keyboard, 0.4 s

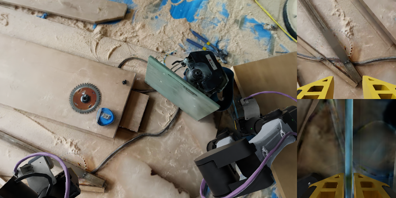R 362 748 110, -5 97 25, 98 0 19, 6. L -241 564 -70, -23 91 34, 83 0 56, 28. Camera 769, 0 96 27, 100 0 0

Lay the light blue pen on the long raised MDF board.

R> d2 r63 w10 i1 e9 j3 x6 L> x1
